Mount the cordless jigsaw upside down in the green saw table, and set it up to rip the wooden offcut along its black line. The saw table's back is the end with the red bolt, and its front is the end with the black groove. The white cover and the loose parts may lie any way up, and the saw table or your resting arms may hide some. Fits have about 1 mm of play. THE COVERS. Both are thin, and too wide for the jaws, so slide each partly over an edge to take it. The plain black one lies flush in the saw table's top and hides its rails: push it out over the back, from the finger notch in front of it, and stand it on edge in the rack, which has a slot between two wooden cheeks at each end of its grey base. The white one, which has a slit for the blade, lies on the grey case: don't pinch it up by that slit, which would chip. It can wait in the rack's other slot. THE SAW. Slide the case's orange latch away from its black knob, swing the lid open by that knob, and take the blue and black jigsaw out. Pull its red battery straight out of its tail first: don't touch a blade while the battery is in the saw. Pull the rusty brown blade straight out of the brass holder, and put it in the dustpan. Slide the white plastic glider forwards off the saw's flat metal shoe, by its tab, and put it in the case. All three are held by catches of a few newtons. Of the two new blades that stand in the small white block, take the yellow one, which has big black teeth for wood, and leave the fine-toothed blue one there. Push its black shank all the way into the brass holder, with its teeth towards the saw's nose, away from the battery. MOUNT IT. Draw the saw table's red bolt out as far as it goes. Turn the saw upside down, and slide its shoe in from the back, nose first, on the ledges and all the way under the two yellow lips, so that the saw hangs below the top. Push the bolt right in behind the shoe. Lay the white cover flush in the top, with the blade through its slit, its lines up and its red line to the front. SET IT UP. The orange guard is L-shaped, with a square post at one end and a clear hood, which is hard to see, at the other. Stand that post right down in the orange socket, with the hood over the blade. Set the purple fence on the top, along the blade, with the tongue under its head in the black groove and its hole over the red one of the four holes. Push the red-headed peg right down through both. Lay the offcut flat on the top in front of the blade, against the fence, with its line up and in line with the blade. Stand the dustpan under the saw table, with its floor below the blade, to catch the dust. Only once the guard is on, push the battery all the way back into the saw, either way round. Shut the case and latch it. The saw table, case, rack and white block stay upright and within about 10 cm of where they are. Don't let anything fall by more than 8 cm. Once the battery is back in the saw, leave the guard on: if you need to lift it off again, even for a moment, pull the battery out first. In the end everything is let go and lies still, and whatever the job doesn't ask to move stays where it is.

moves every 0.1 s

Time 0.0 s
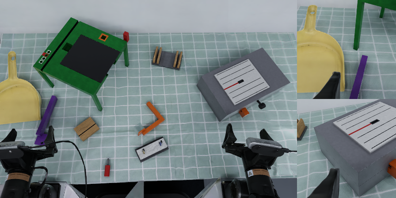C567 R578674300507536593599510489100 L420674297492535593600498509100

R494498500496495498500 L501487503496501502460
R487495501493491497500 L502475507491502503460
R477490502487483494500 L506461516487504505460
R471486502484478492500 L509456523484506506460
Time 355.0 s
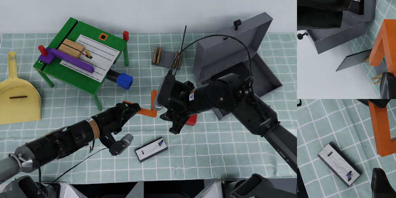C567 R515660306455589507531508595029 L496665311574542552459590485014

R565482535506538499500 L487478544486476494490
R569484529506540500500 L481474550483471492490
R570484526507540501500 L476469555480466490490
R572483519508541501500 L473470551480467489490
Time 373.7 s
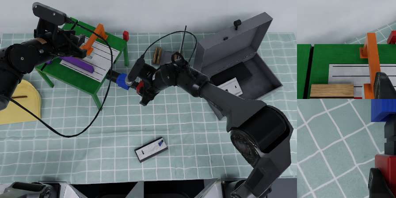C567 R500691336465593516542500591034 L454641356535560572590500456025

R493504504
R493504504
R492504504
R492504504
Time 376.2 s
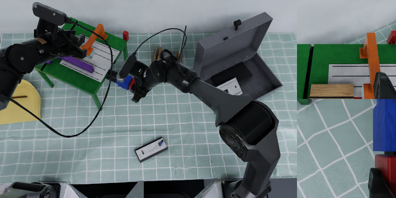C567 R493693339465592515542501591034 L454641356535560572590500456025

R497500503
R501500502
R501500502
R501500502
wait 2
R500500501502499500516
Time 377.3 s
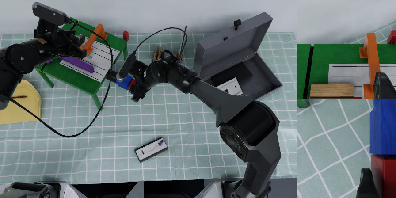C567 R493692340464592517542499591048 L454641356535560572590500456025

R501502499
R501502499
R501502499
R501502499
R501502499
R501502499
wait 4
R508500496 L488502505498497500527
R516499492 L475504510495495501527
R522497489 L458506515491492501515
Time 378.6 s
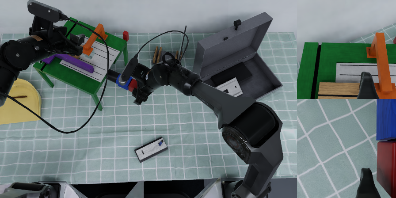C567 R496693337466593516541500591048 L449641358532561572591499459051

R525494490 L447509517487491501500
R517494495501500502464 L441511514486491499500
R509495499501500502464 L438512510486491499500
R502496502501501502478 L438513505486491498500
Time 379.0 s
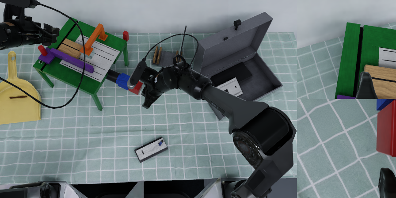C567 R502693334466593516540499592015 L429644362524571566596494471052

R500496503 L439513503487492496500
R500496503 L440515498487492495500
R500496503 L441516496488493494500
R496497503 L443524495488493493500
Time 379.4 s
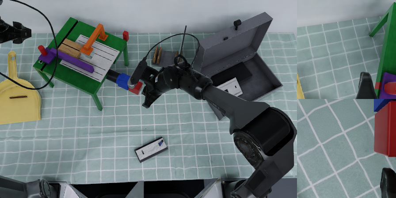C567 R502692335465592516541499591013 L408648362521579558598487483052

R493498503 L445531497489493493500
R491499503 L451543501490493493500
R490499504 L456552505492494493500
R491500504 L463559506493495492500
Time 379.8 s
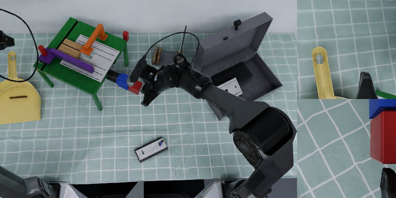C567 R501691336464592518542499591013 L391662362522584550597478493052

R491501503 L466561507494494493500
R493502501 L467561506495494493500
R495502500 L468562504495493493500
R495502500 L473554501496494494500
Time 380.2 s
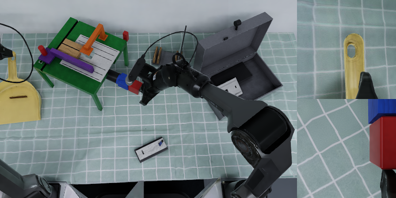C567 R500691337464592517543500590013 L381680363525585546596471501052

R495502500 L478546499496495495500
R500501499 L487526500498497497500
R505501497 L494512500
R505501497 L499502502
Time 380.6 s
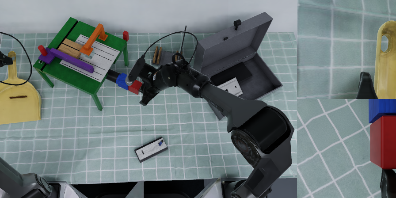C567 R500692336464592517543500591013 L376692361527586543594467506052

R504501497 L500498503
R501500498 L500498502
L500499502
hold
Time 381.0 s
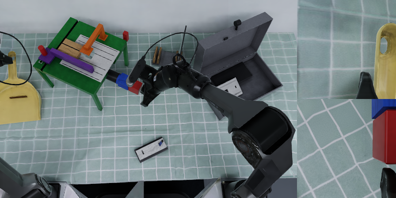C567 R500692336465592517542500591013 L376692362527586544594467506052

hold
hold
hold
hold
L503508504
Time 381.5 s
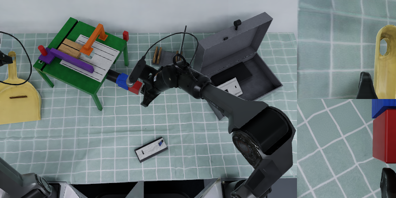C567 R501692336464592517542499591013 L376691362527585545594467506052

L507516508
L509522511
L511524512
L512522511
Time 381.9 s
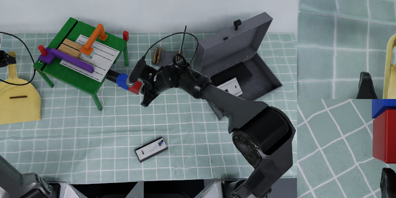C567 R501692336464592517542499591013 L376696365526585545594468507052

L511519509
L508512506
L506507503
L506504501
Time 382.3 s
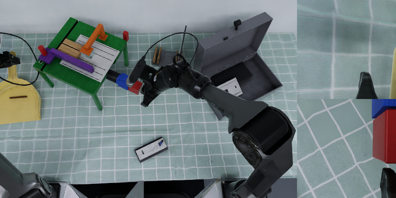C567 R501692336464592517542499591013 L377700367526585545594468507052

L505502501
L505502501500502500460
L505502501500502499460
L504502500500501499462
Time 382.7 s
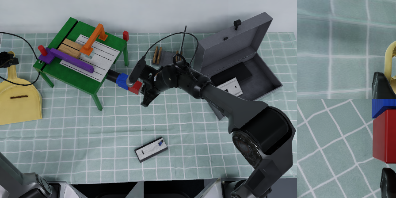C567 R501692336464592517542499591013 L378700367526585545594468506028

L502502499499500499473
L502502499499500500473
L502502499499500500473
L502502499
L501502499
L501502499
L501502499
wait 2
R508491496 L494501502500496500490
R516482493 L487501504500493500490
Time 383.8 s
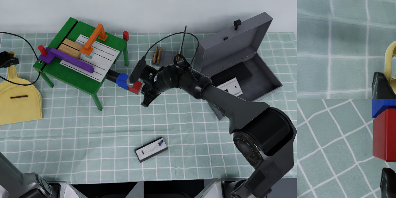C567 R501690335464592518542499591013 L378701368526585545594467507029

R524467503500502501521 L478500508500487500490
R528457514499505502521 L470499512501483500490
R532447524499507504511 L463498514502480501490
R533439529500508505500 L458496515502479502490
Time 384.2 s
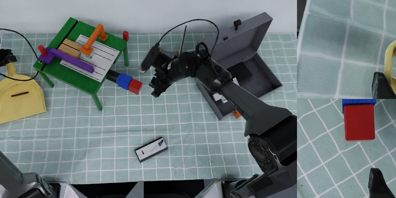C567 R510676341462590520547500588033 L374702371521586547591465523028

R539438530501509506500 L455494514503478503490
R543440529501510506500 L453493512503478504490
R549448532502512507500 L454492509503478504490
R552454535503514508500 L454492508502478504490
